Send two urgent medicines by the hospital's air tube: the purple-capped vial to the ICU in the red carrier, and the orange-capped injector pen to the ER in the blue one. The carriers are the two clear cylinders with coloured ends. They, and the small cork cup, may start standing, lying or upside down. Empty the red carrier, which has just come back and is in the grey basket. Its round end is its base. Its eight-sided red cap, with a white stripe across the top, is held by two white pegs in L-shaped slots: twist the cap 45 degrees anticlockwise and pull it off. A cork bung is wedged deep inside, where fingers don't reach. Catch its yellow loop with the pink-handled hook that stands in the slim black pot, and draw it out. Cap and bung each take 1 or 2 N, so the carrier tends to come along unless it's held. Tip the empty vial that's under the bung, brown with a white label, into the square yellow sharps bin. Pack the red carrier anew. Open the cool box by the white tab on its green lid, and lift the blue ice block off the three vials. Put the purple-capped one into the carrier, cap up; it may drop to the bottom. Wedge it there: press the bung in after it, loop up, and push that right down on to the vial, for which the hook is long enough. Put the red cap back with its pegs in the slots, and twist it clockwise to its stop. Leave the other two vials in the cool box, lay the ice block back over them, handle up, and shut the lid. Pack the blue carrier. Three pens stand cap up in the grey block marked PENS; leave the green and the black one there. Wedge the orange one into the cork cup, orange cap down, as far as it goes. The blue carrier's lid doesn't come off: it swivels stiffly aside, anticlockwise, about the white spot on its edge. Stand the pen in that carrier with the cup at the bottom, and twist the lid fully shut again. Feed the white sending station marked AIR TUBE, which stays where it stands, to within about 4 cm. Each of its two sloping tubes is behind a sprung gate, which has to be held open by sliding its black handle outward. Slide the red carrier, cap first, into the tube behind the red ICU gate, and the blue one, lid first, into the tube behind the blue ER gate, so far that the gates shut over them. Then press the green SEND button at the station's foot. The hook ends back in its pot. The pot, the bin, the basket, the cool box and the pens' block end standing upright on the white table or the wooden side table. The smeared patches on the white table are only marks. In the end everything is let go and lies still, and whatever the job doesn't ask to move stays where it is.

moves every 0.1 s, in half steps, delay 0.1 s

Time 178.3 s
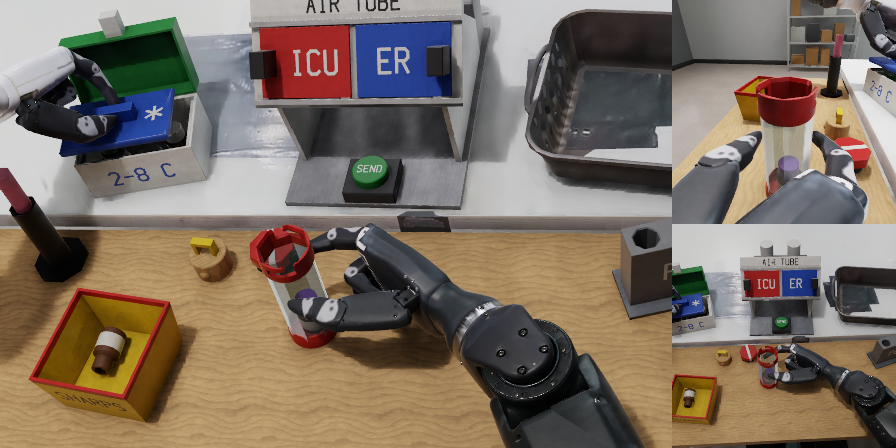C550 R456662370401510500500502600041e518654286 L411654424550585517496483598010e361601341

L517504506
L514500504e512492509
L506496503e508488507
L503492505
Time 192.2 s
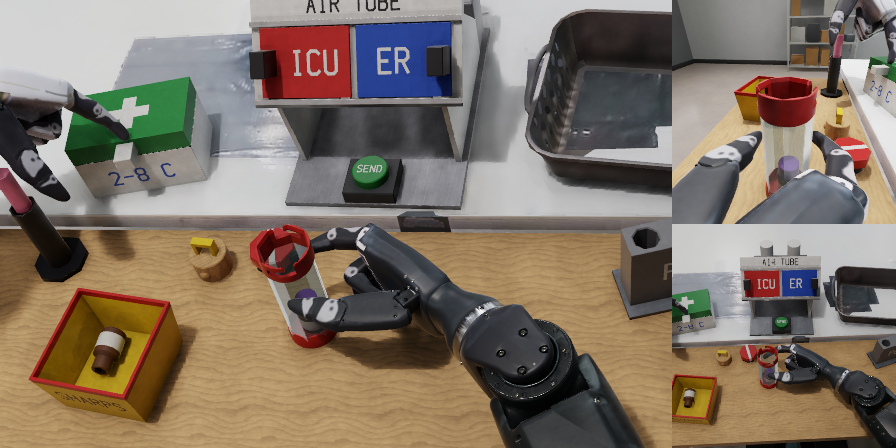C550 R456662370401510500500502600042e518654286 L409651401534585460534529590082e362587344

L569494459539534504483
L582526450547538506500
L579564449539536508500
L566588459529530511500e525556509
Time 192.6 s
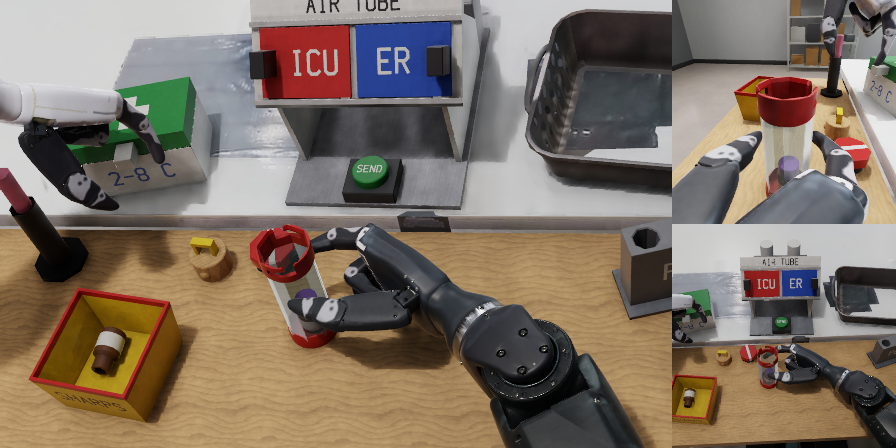C550 R456662370401510500500502600042e518654286 L422653395522595480553506585055e360585343

L543576478517520511500e528554509
L527558487506510506500
L513524502
L502502508
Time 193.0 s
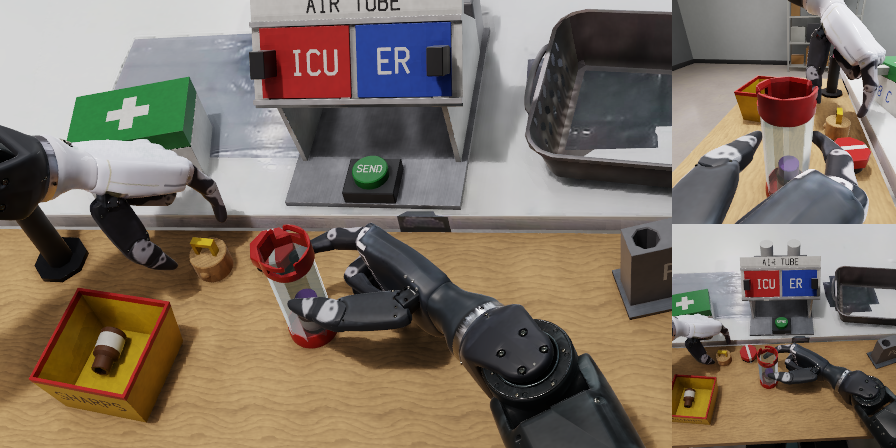C550 R456662370401510500500502600042e518654286 L430667390514598487564501577055e364594344

L498492508
L497492506
L497492506
L497492506
L498492505
L499496503
L497496504
L499498503
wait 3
L501510502
L504520503
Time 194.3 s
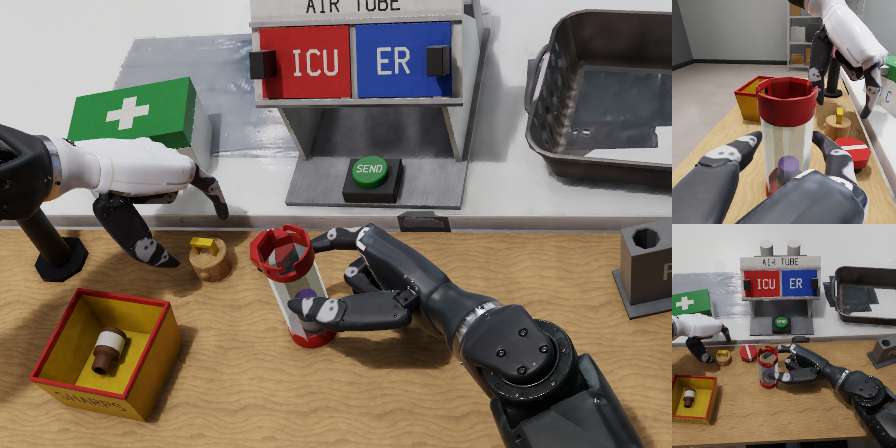C550 R456662370401510500500502600042e518654286 L430667391514598489563500578055e365594344

L503524501
L506520494
L504518495
L504518495
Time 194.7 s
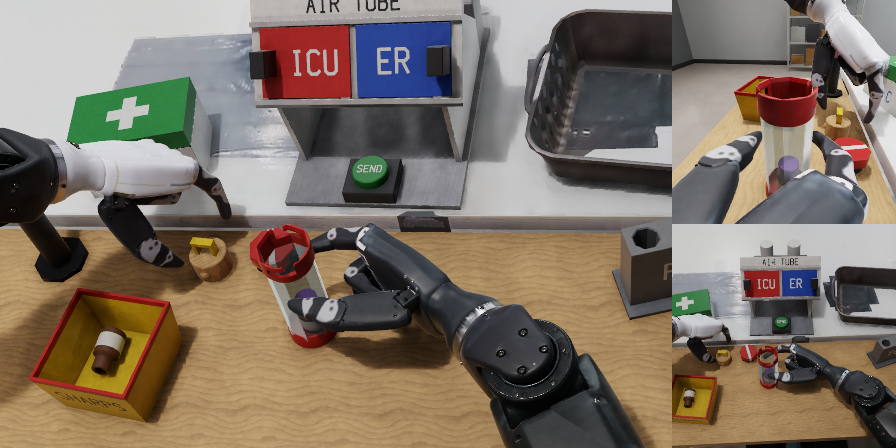C550 R456662370401510500500502600042e518654286 L430669392514598489562500578055e366596345

L506520494
L503522494
L503522494
L503516494500502500460
